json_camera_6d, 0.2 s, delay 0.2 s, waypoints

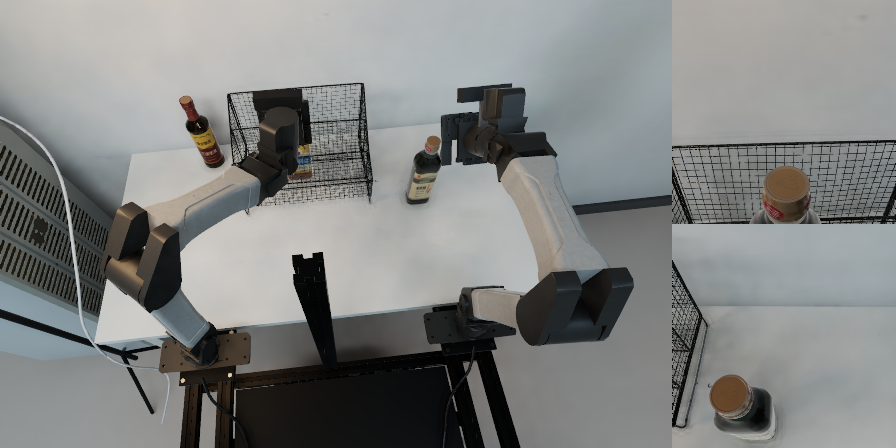R 273 -154 811, -7 -34 94, 99 -11 4, 74. L -109 -235 848, -5 -78 62, 100 -6 1, 55. Camera 893, -2 -49 -87
{"right": {"position": [0.273, -0.154, 0.811], "rotation": [-0.092, -0.934, -0.345, 0.993, -0.111, 0.037], "gripper": 0.074}, "left": {"position": [-0.109, -0.235, 0.848], "rotation": [-0.026, -0.623, -0.782, 0.998, -0.056, 0.012], "gripper": 0.055}}

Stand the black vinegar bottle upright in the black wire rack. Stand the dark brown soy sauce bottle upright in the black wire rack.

{"right": {"position": [0.268, -0.152, 0.819], "rotation": [-0.158, -0.820, -0.551, 0.952, -0.274, 0.135], "gripper": 0.074}, "left": {"position": [-0.189, -0.208, 0.835], "rotation": [-0.040, -0.610, -0.791, 0.997, -0.073, 0.006], "gripper": 0.056}}
